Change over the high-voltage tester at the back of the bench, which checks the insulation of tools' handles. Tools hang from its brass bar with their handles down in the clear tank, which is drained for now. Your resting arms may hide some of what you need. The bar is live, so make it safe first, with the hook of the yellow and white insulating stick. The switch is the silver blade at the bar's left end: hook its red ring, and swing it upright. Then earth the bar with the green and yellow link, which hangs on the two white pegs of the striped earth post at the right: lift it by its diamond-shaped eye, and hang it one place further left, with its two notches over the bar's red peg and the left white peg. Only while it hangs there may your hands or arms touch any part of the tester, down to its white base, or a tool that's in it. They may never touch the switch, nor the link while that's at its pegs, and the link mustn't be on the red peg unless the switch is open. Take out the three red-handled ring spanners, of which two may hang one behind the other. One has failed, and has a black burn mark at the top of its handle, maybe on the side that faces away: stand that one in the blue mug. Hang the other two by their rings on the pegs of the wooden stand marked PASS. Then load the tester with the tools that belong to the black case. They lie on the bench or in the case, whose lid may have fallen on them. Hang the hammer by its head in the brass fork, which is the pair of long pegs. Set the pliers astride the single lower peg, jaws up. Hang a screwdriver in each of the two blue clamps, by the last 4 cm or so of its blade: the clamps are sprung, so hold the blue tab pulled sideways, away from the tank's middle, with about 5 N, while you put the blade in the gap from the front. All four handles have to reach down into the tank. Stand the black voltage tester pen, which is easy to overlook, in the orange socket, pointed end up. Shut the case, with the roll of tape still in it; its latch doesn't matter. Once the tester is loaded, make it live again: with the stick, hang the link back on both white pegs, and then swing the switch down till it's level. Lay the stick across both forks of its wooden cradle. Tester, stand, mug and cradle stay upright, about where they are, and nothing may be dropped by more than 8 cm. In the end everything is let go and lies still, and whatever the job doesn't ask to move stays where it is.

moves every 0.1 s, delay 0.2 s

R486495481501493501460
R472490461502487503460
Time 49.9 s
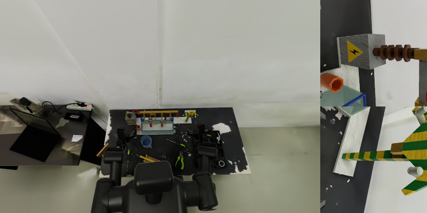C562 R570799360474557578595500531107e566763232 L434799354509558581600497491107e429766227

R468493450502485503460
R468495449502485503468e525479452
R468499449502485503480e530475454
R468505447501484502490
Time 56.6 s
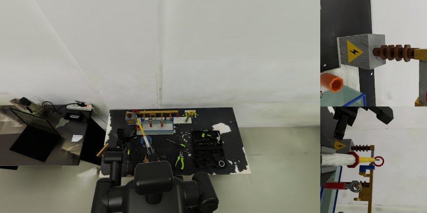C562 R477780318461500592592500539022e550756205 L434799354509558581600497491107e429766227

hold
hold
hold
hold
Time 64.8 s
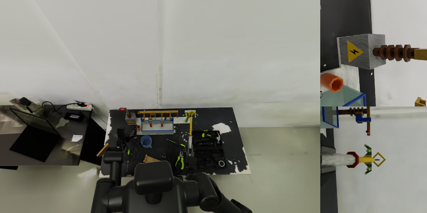C562 R556775318510499600600500490022e601737211 L434799354509558581600497491107e429766227

R499481505
R500475501
R499469499
R499466499
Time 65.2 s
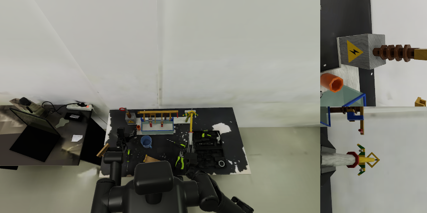C562 R556768321509498600600500491022e604735213 L434799354509558581600497491107e429766227

R495466500e508485495
R492469500e504489493
R482481499
R473491499
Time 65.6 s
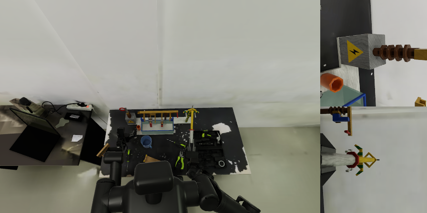C562 R554755321509498600600500491022e607731212 L434799354509558581600497491107e429766227

R468498499
R467499500
R477507500500498501490
R487514500500496501490
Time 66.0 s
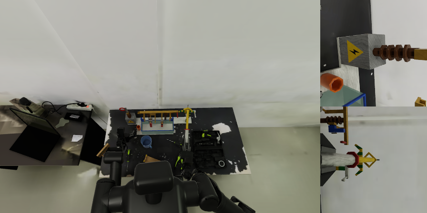C562 R543754320509498600600499491022e602736211 L434799354509558581600497491107e429766227

R499523500500495500490e497502498
R504526499500495500490e499500498
R507519499
R504516500
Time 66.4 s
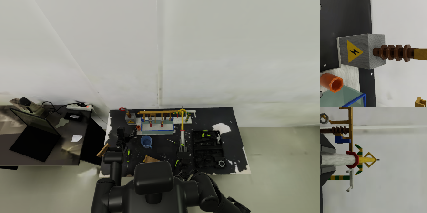C562 R541762320503498600600501497022e599739211 L434799354509558581600497491107e429766227

R502515500
R500515500
R499509500
R499507500
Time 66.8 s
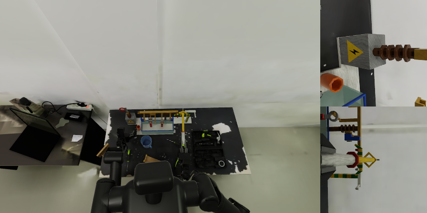C562 R542768320503499600600500497022e598740211 L434799354509558581600497491107e429766227

R498508500
R498508500
R498507500
R498507499
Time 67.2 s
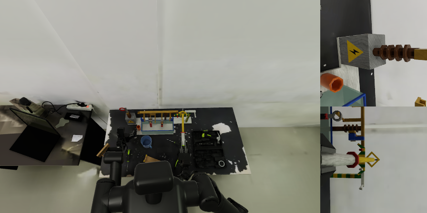C562 R543771320503499600600500497022e597741211 L434799354509558581600497491107e429766227

R498507499
R498505500
R498502500
hold
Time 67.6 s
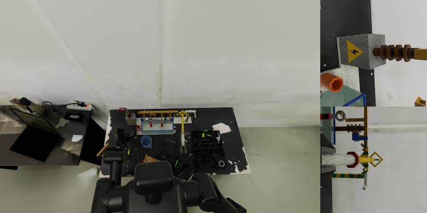C562 R543774320503499600600500497022e596742211 L434799354509558581600497491107e429766227

hold
hold
hold
hold
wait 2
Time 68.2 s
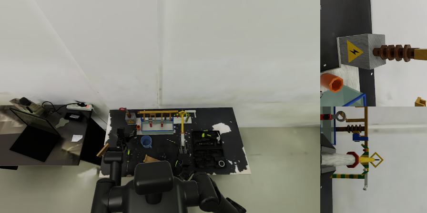C562 R542774320502498600600500498022e596742211 L434799354509558581600497491107e430766227

hold
R500504483 L509479499501499500460
R499509467 L517457499502498500460
R496513458498496499490 L524444501503499500460e504502513
R494511458497493499490 L524444501503499500460e502502519
R490506458495485497490 L528449501503499501463
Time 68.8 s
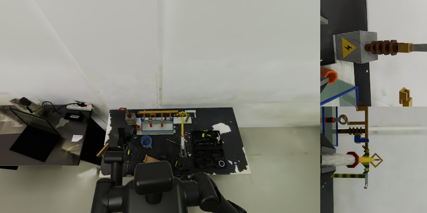C562 R541776308499497600600500501022e599737208 L440784353507557582600497494060e433767231

R485503458493478496490 L534454500504498501475
R481502462493475496490e531466508 L544462499504499500489
R479505464493476497490e524472511 L549469498503499499500e518500517
R478511470494477497490 L551483498502499499500e507499512
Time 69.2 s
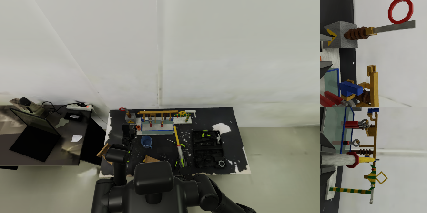C562 R535777294472505596596496528022e606728209 L451769353503555584600499497030e437767236

R474516474495476497490 L547493498502499501500
R473521479495476497490 L544514497502500501500
R472523483495476497490 L542526497502500500500
R474527491496476496490 L532538494
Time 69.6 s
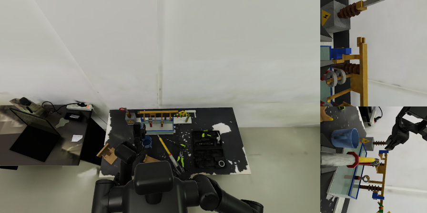C562 R524783282441514580580497560022e613724215 L470765353501551586600499500029e441767239

R476528498496476497490 L527538495500500500500e483500495
R479530509497476497490 L517532496e478500501
R480531516497476497490 L512525497
R485532518498482498490 L507510500
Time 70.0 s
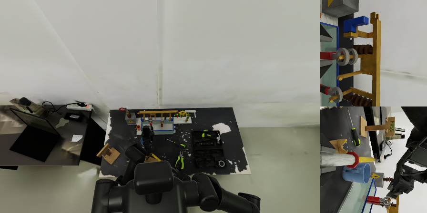C562 R513795279417521552553499585022e612729222 L480780351499550586600499501029e439767236

R489532516499487499490 L503503500
R494533509500494500490 Le483499511
R499531507 Le479498514
R500525501 L499500502
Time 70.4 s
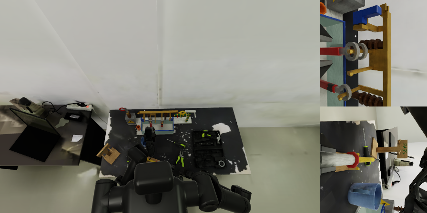C562 R508807284409523533534500594022e607739228 L482782351500551586600498501029e436767237

R500516501
R500509501
R500507500 Le487498510
R500504500 Le487498510
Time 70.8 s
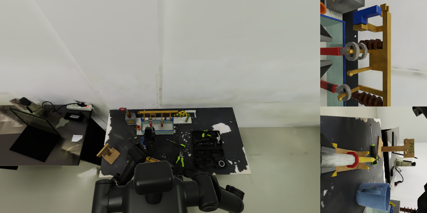C562 R508815284409523533534500594022e601745229 L482782351500551586600499501029e430767240

hold
hold
hold
hold
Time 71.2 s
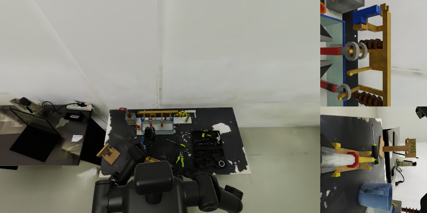C562 R508816284409523534534500594022e601745229 L482782351500550586600499501029e428766242

hold
L500506510501499501500
L500510519
L501511520
L501507516e493497518
L500506512e491496517
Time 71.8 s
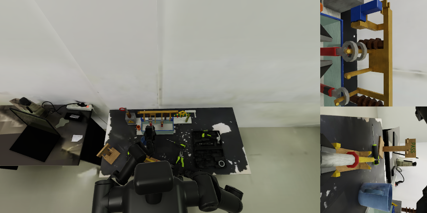C562 R508816284409523534534500594022e601745229 L482786357499550587600500502029e428766246

L499505511
L500505509
L501504508
L501502507e494497511
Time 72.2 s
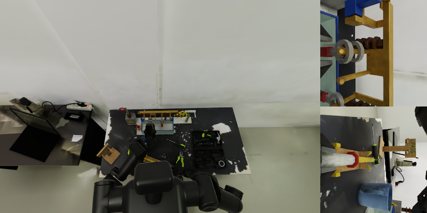C562 R508816284409523534534500594022e601745229 L481788361498550587600501502029e427765250

L501502507e492496512
L500503507
L501503505
L501501502
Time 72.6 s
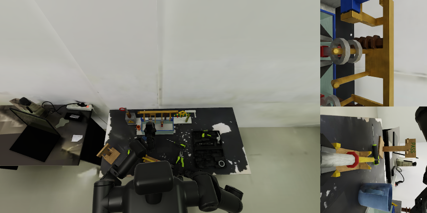C562 R508816284409523534534500594022e601745229 L481789364498550587600500502029e425764253

Le497498504
Le497499503
hold
hold
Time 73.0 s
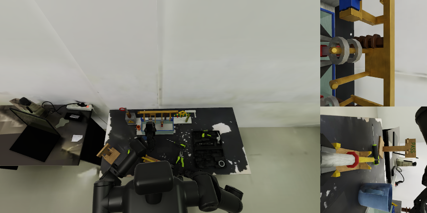C562 R508816284409523534534500594022e601745229 L482789364499550587600500502029e425763255

hold
L500500500500500500471
L500500500500500500471
L500501500500500500482
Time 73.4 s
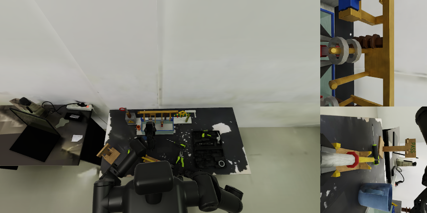C562 R508816284409523534534500594022e601745229 L482789364499550587600500502019e425763255

L500500500500500500482
L500500500500500500482
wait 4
R500500500500500500514 L500495497
R501500500500500500511 L500490495
R509481499500500500509 L500489487
R517463499 L499491480
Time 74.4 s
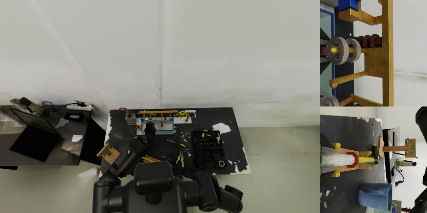C562 R508816284409523534534500594030e603743229 L482788363499550587600501501019e424763254

R513462515497509496500 L499487480e488499493
R503468531493518493500 L500481483e489498499
R495469538493520494500 L500467490
R494471543494521495500 L499458494
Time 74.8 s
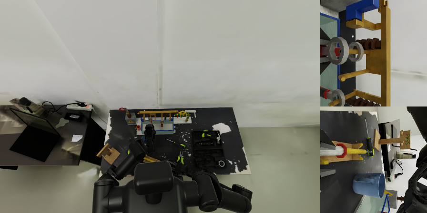C562 R512802293418532547551503586031e610735229 L482781355498551586600501502019e421763252

R494476547494522495500 L482465487501496495490
R493479550495522496500 L468478476501491490490
R492481553497522497500e472534496 L458495465499488490490
R492483555497522497500e461542499 L457499463499488490490
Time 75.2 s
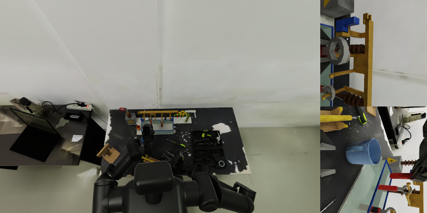C562 R510795309437542565573506568031e608737229 L476770350497550587600494507019e418763247

R494484555497523497500 L457504462499487492490
R494483557499524497500 L456507462498485495490
R493489556500523497500 L457512461498485497490e495490444
R493495554500523498500 L457513462498485498490e499488444
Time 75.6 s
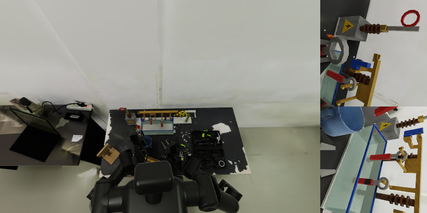C562 R508790330464549580592503539031e591752232 L458770335486551585595483526019e411761227

R493502547499520498500e440526523 L457516460497484499490
R493505540500517499500 L457515462497484501490
R497505530500513499500 L458516462497485502490
R498504522500510499500 L457515462498485503490e506479456
